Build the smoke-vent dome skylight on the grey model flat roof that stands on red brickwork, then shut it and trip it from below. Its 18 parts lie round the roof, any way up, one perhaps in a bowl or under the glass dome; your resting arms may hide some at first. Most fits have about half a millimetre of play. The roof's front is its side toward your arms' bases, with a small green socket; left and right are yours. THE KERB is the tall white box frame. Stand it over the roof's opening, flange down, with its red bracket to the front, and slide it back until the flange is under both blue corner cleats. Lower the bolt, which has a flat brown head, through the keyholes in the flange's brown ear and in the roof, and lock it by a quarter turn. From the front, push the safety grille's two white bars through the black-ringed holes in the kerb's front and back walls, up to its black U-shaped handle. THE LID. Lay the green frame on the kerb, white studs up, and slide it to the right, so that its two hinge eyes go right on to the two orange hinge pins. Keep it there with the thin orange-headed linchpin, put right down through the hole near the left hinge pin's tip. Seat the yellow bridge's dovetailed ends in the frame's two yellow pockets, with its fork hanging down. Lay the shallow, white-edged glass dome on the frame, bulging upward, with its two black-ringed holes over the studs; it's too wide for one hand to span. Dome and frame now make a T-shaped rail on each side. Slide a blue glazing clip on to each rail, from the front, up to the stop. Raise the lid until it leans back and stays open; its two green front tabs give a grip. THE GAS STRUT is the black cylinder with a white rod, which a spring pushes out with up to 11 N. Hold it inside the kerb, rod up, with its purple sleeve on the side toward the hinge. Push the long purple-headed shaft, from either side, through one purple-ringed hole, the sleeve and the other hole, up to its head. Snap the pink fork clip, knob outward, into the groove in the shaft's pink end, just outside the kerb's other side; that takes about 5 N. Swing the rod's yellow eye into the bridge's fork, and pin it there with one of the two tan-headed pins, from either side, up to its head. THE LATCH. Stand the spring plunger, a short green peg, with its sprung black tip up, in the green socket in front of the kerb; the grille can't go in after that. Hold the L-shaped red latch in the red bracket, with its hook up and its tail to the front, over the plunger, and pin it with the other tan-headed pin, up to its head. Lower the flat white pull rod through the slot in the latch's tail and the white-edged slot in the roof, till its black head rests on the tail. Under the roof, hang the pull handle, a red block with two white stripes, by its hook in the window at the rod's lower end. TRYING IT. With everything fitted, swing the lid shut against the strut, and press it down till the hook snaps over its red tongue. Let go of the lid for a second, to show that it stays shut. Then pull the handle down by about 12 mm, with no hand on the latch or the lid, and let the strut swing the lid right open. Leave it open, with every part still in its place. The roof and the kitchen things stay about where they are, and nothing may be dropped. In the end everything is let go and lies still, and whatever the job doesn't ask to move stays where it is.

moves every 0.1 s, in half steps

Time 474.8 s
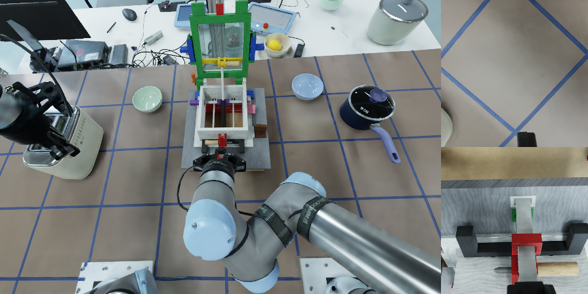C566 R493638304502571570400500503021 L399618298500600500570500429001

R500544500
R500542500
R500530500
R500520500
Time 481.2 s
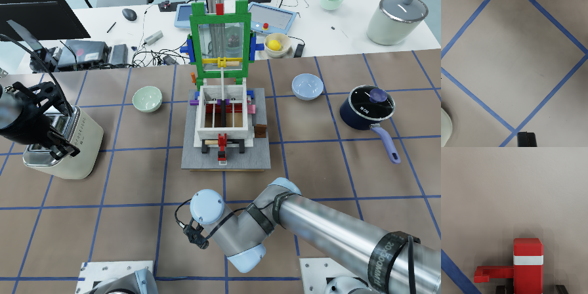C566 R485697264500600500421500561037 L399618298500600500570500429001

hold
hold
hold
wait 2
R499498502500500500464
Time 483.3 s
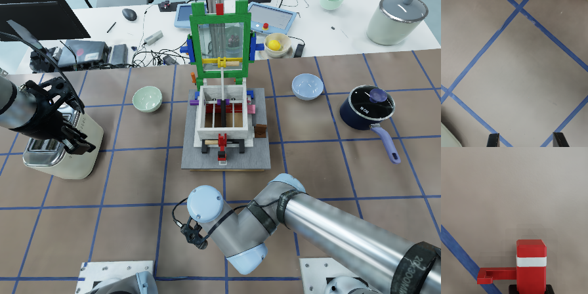C566 R486688264500600498421501561019 L405621307503599513569507428041

R558416512444540502490 L652522633565516475526
R576410513425554505490 L677512631570520468524
R583388516411568511490 L698498610574524464511
R584366519402580516490 L714486591575528462500
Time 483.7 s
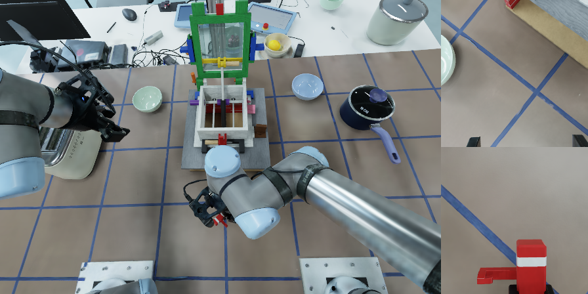C566 R494678265496596471434519573019 L425622323516590539566520427066

R575338528400590524490 L725472556572534459500
R566316537401596529490 L732460528570538458500
R556296555405600533490 L731450488567542456500
R550284567411602536490 L727444458564544457500
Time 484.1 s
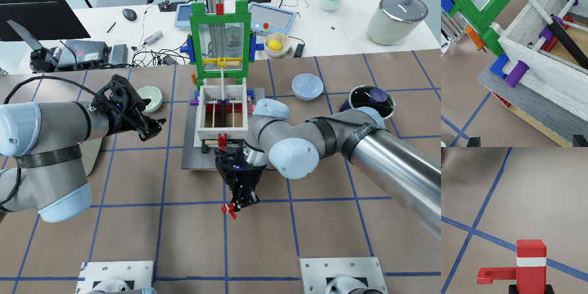C566 R503658269469575441461546580019 L452618329538571560559531426066

R547282584420600535490 L716440424561546458500
R546284596426600536490 L704440398556548460500
R547298603436592534490 L682444379550548464500
R550312607443586533490 L663448368546546468500
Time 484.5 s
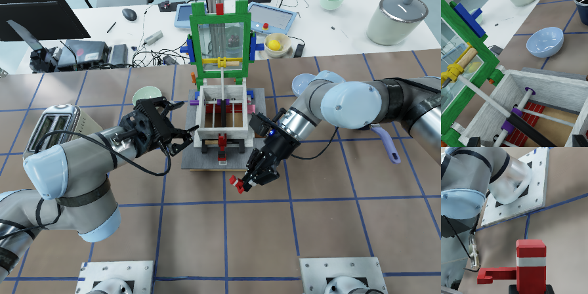C566 R508632280435548441484567572019 L477611319560547565551540424066

R550334601452576528490 L636456369539542472500
R550354596458568524490 L615462372533538476500
R547378584467558520490 L591470386527532480500
R543398573472550518490 L574476398521528483500
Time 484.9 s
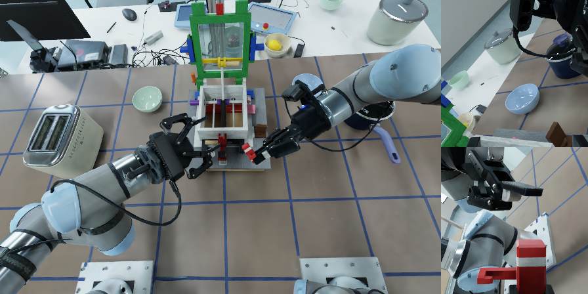C566 R514614291415531456496579562019 L491606304574530560543547423066

R535422558478540514490 L557482416517522488500
R529438547484530510490 L543486432513518491500
R519460531489520506490 L528492454510512493500
R513474519494512504490 L516496470504506495500
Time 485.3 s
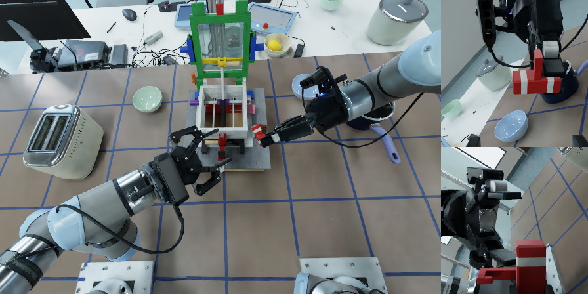C566 R518606297409523466501583556019 L497604295580524555539550423066

R507486510496508503490 L509498485
R504492506 L504500491
R501496503 L503500495
hold
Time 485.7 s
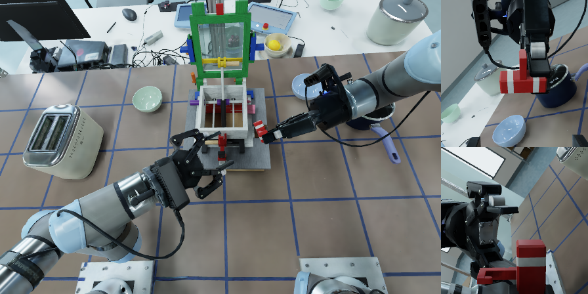C566 R518605298408522468501584555019 L498604294581523555539550422066

hold
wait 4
L515496507
L531494514
L555488523
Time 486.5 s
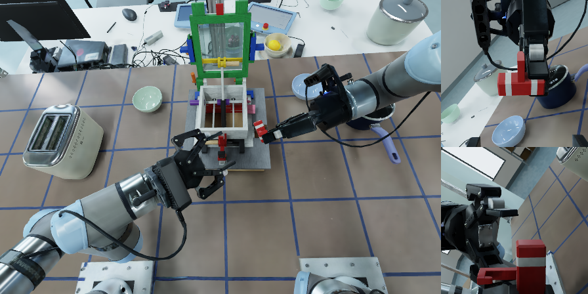C566 R518605298408522469502584555019 L499604294580523555539550422066

L575484533501502503500
L587484536
L593484537
L590492540
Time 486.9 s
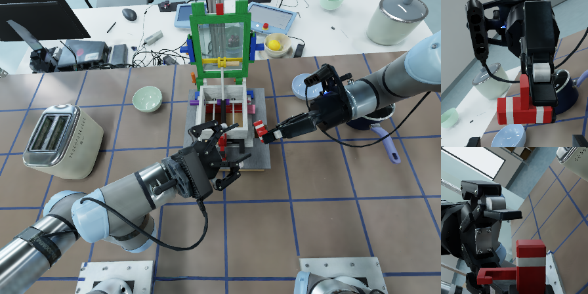C566 R518605298408522469502584555019 L509602298581523554538550422066

L583500541
L569506537
L557508533
L539508525
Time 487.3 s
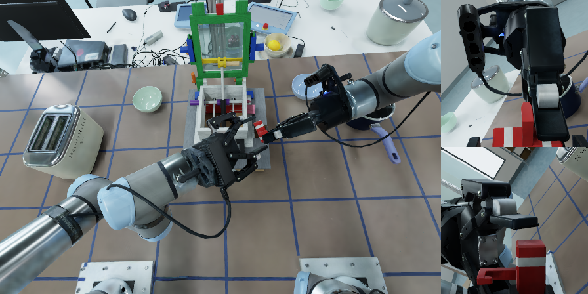C566 R518605298408522469501584555019 L517602302581523554538550422066

L524506515
L514504509
L506502505
L503502504
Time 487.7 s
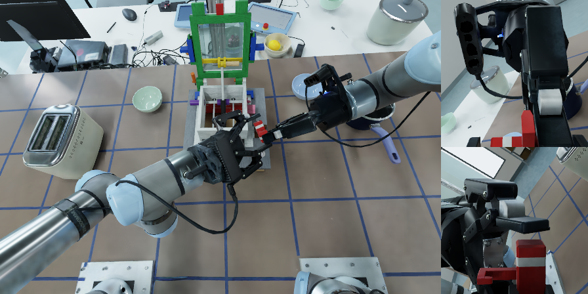C566 R518605298408522469501584555019 L520602304581523554538550422066

hold
hold
L500500500500500500460
L500500500500500500460
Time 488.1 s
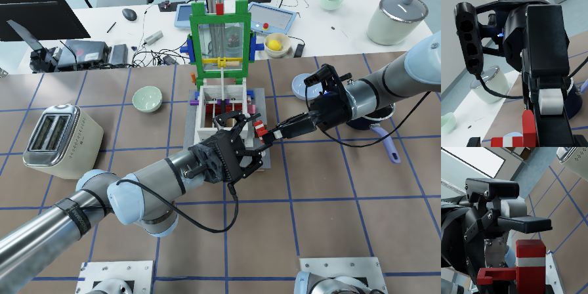C566 R518605298408522469501584555019 L520603304581523554538550422066

L500500500500500500460
hold
L499498502500498500460
L497498501500498500460
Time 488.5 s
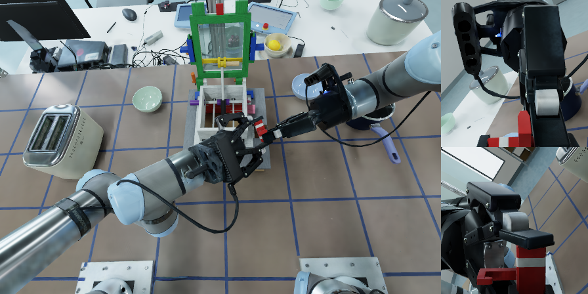C566 R518604298407522469502584555019 L520603304581523554538550422053

L497498501500498500460
hold
hold
hold
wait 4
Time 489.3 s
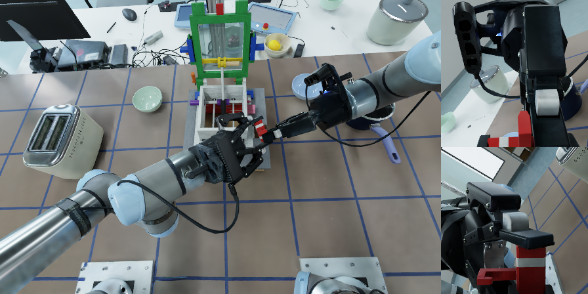C566 R518604298407522469502583555019 L520603304581523554538550422053

L497498501500500500514
L497498501500500500512
L497498501500500500512
L497498501500500500512
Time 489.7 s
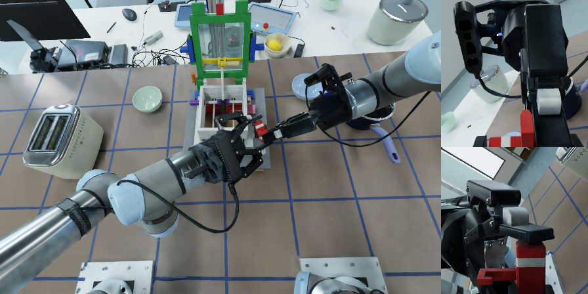C566 R518604298408522469502584555019 L520603304581524554538550422058

L491500496501500498507
L485500493
L480502491
L476504489
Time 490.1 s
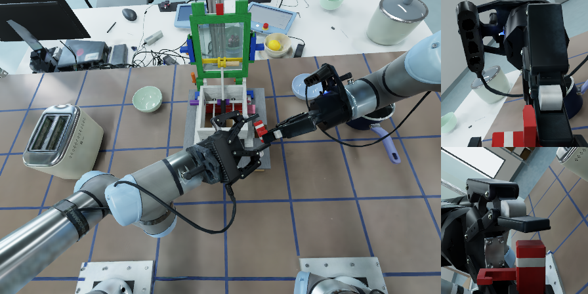C566 R518604298408522469502584555019 L518603304581523554538550422065

L482502492
L487502494
L494502495
L497502496
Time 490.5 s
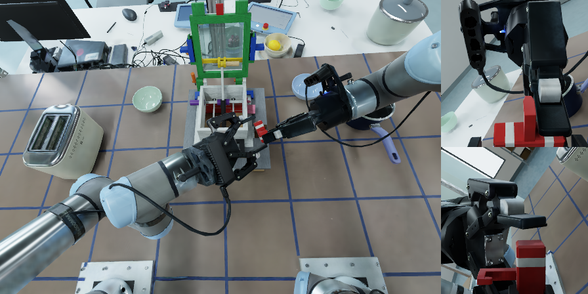C566 R518605298408522469502584555019 L517603303581523555538550422065

hold
hold
hold
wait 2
L500500500500498500460
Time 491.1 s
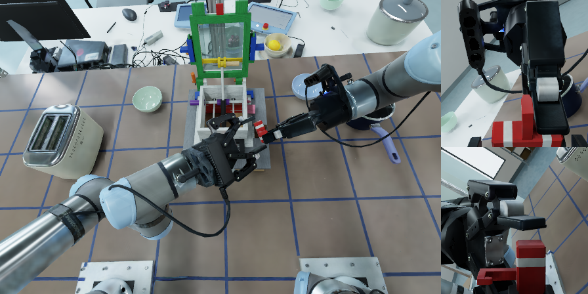C566 R518605298408522469501584555019 L516603302581523554538550422065

L498498499500498500460
L500500500500498500460
hold
L500500500500500500460
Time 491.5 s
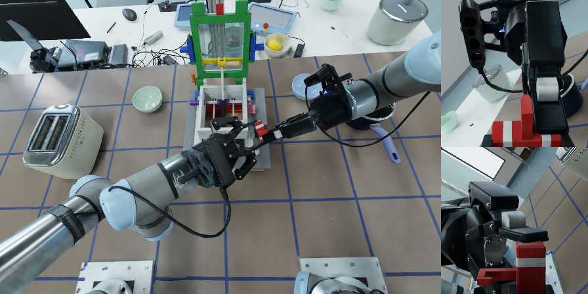C566 R518605298408522469502584555019 L516603302580523555539550423047

L500500500500500500460
L500500500500500500460
L500500500500500500460
hold
hold
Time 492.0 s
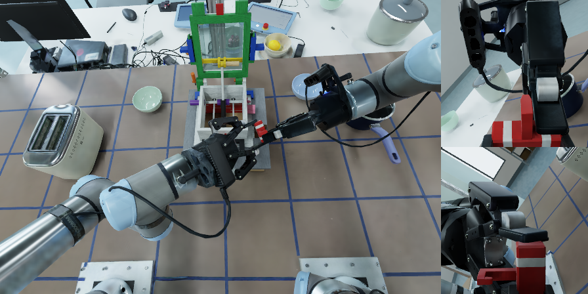C566 R518605298408522469502584555019 L516603302580523555539550423047

R502500501500498500514
R502500501500498500514
R502500501500498500514
R500500500500500500514
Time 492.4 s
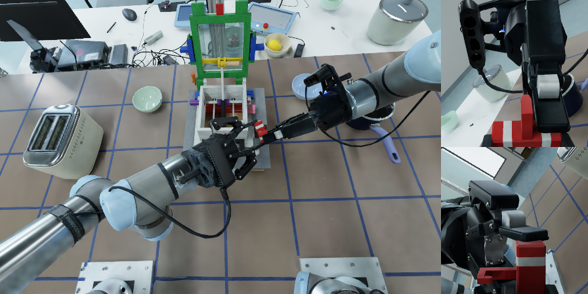C566 R518605298408522468501584555024 L516603302580523555539550423047

R515496507500500500509
R530492512
R554486521
R574482526
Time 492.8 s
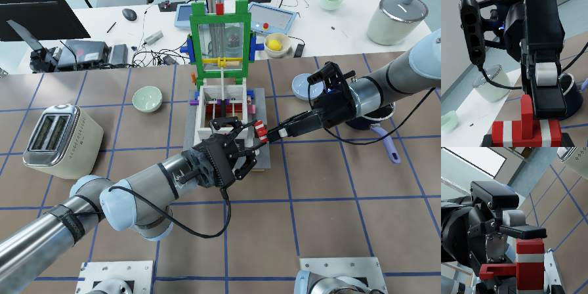C566 R521604299408522468501584555033 L516603302580523555539550423047

R583496512511492492500
R588510495520484485500
R593538471537472469500 L500482500
R597562453549462457500 L500464500
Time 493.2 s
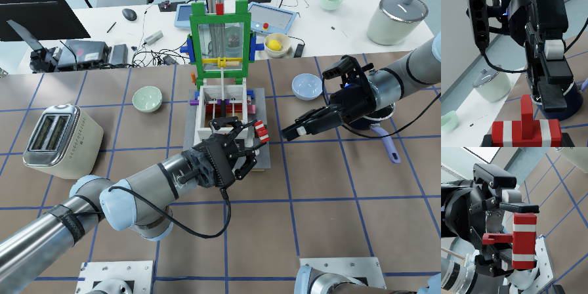C566 R531605299412530464502579561033 L516603302580523555539550423047

R614582449564452439500 L503454512484488497490
R628598453571448427500 L504448524467474496490
R649598474575450414500 L502458529449454492490
R664590494578452408500 L499472530436438490490
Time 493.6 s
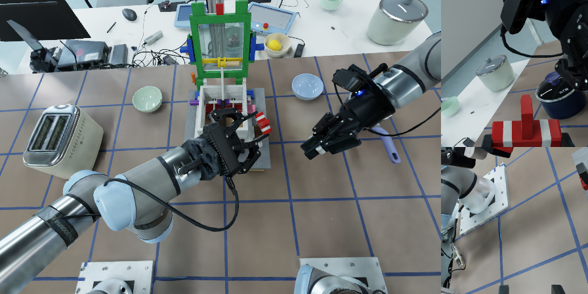C566 R546616293433563461506558581033 L517597305575528560547540422047

R669566517574462407500 L487490518431424488490
R669544535572468408500 L475504506431414488490
R659516543564478415500 L455512483436406486490
R648498547558484423500 L437514464445400485490
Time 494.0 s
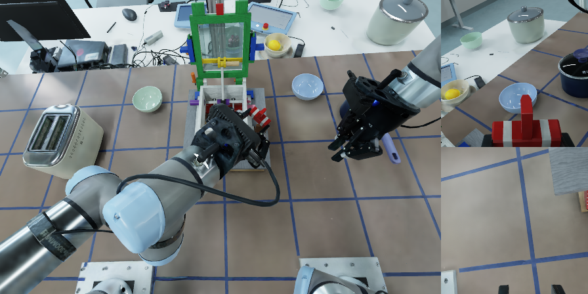C566 R564623295464590474509531595033 L515597307558542570570518431047

R627482544548490434500 L416512443458394485490
R609474540542494442500 L400508427469392486490
R587472532534498456500 L389528415484398486490
R568474525527498466500 L385552411497404488490
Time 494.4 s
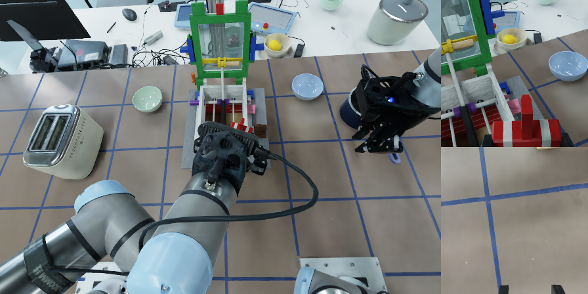C566 R580620301492599494510507599033 L503600299523554581596503471047

R543480516517500477500 L408594428504426491490
R526488510511500485500 L432634446507448494490
R514494504506500492500 L460662468506468496490
R506498501 L478680481504484497490
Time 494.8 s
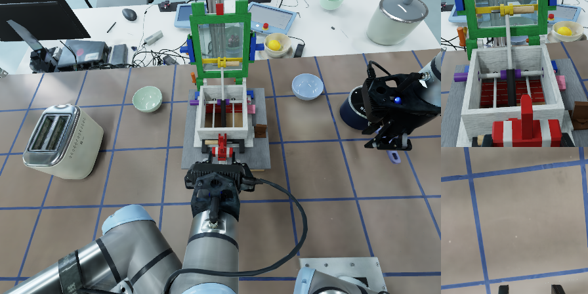C566 R584618302500600500510500600033 L494614292503552585600500496047

L490690489503492499490
L494696493
L495698496
L497700496
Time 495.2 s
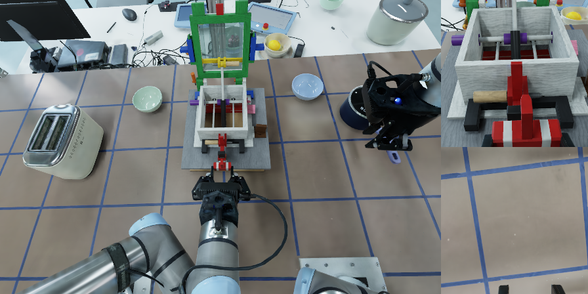C566 R584618302501600500510500600033 L494637291502551586600500498047

L497700496
L497698496
L495688496
L493678497
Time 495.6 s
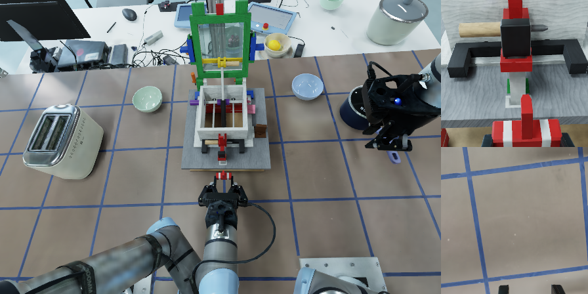C566 R584618302501600500510500599033 L494660291502551586600500498047

L492658498
L493640501
L494602522
L497570540
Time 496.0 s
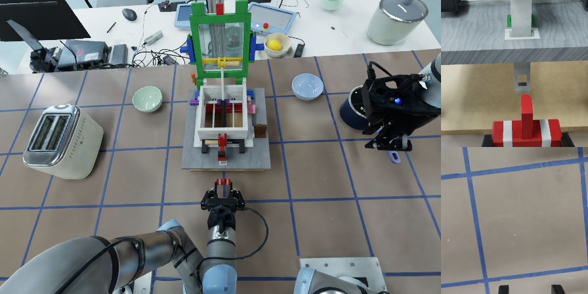C566 R584618302500600500510500599033 L493677292501551586600500498047

L499540550
L500522553
L501512540
L501506527
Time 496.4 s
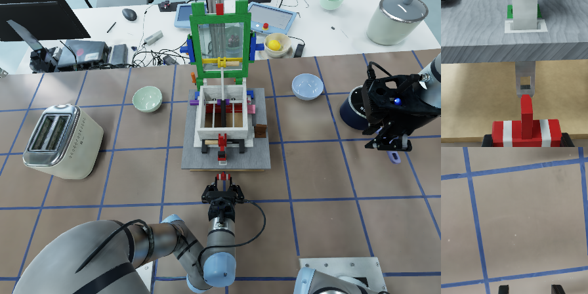C566 R584618302500600500510500599033 L493680298501551586600500498047

L501504516
L501502507
L500502504
hold
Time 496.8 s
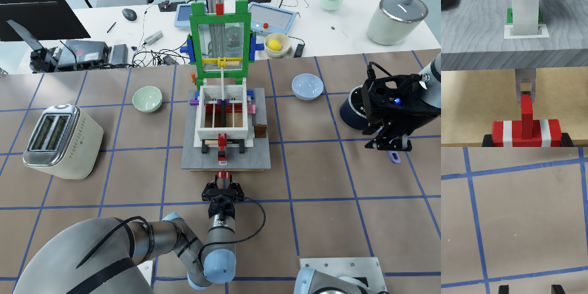C566 R584618302500600500510500599033 L493681299501551586600500498047

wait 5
L500498504
L500496509502500501490
L500496509
L501496507
L500498504
hold
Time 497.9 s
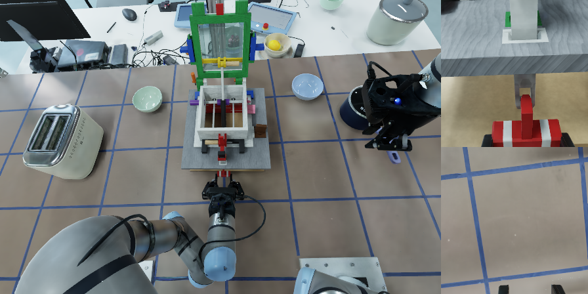C566 R584618302500600500510500600033 L493680300501551586600500498047

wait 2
L499500502
L500500504
L500502504
L499502506503500499490
L501502507
L501504507
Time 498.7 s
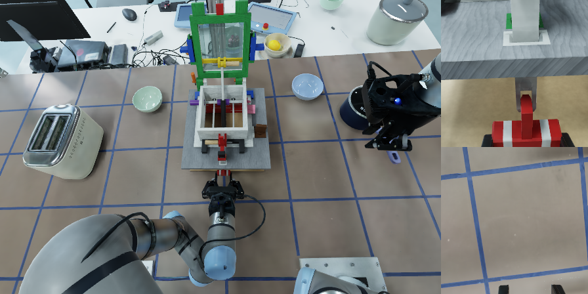C566 R584618302500600500510500600033 L493680301501550587600500498047

L501504507
L501504507
L500504504
L502504505
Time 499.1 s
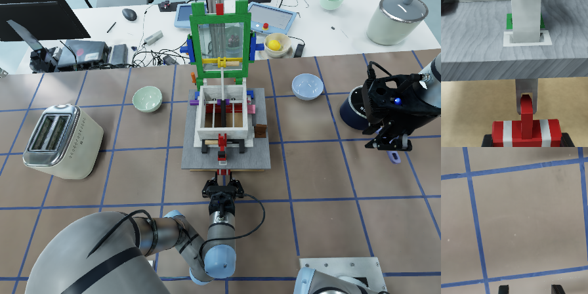C566 R584618302500600500510500600033 L493681302501549587600500498047

L502502505
L502502505
L501502507
L502502505
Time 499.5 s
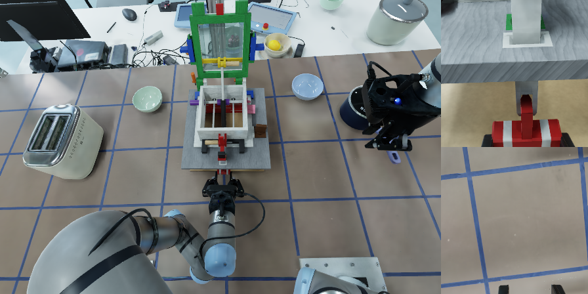C566 R584618302500600500510500600033 L493681303501549587600500498047

L502502505
L502504505
L500506504
L500506504
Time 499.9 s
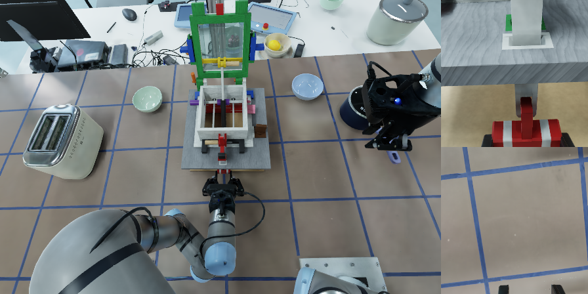C566 R584618302500600500510500600033 L493681303501549587600500498047

L500508504
L500508504
L501506503
L502506505
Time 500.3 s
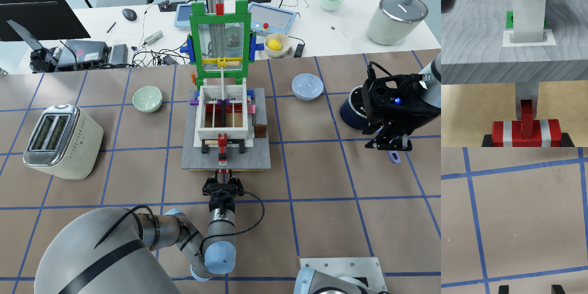C566 R584618302500600500510500600033 L493682304501549587600500498047

L500500500
hold
hold
hold
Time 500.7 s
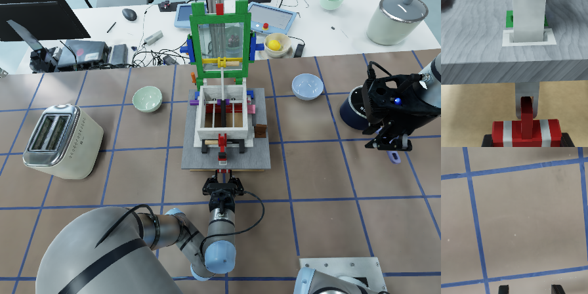C566 R584618302500600500510500600033 L493682304501549587600500498047

hold
hold
hold
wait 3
R497490516501506498520 L500500500500500500519
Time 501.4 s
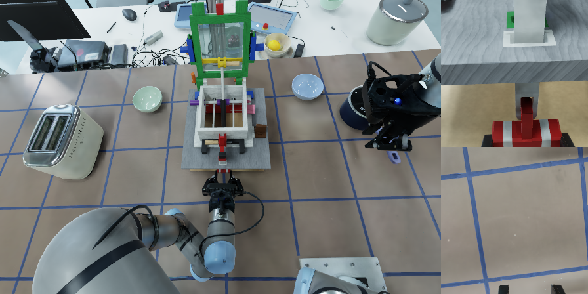C566 R584618302500600500510500599033 L493682304502549587600500498047

R495482531503512499520 L500500500500500500519
R487464562508524497520 L500502500500500500519
R481450588511534494520 L500502500500500500519
R468432622518548495506 L500494487500500500513
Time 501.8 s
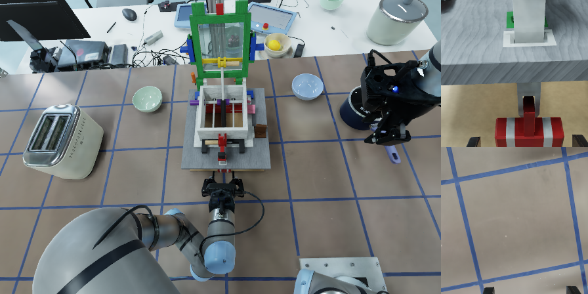C566 R583615308502600502519497598053 L493682304502549587600500498066

R457418650520560494500 L499486473
R439410670526568497500 L500476458
R424406683529574498500 L499468445
R406408688531576504500 L498468446
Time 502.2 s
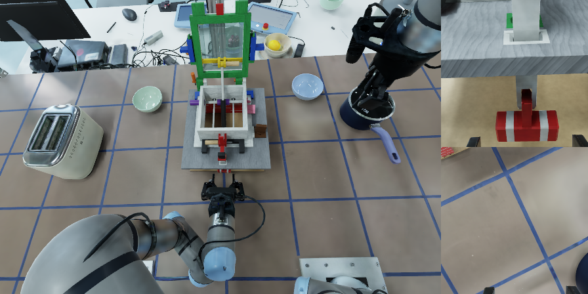C566 R577605327506599511544488589053 L493680300502550587600500498066

R392410690532578506500 L499470451
R376416685534578512500 L499480464
R366420680535578514500 L498486477
R352426672535576519500 L500492487
